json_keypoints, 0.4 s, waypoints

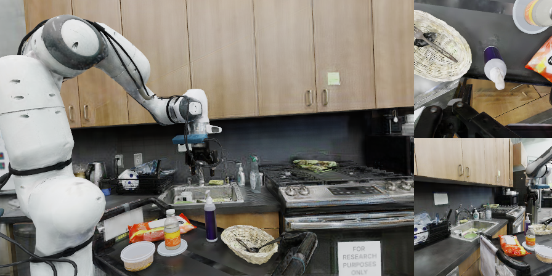R 500 -8 277, 1 0 -100, -7 100 0, 88. Camera -174 -537 459, 81 59 -3, 59 -81 -7
{"arm": {"points": [498.6, -8.8, 397.4, 503.2, -62.3, 277.2, 496.2, 45.6, 277.6]}}

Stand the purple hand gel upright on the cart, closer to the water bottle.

{"arm": {"points": [487.5, -9.0, 392.2, 491.4, -62.1, 271.8, 483.8, 45.8, 272.5]}}
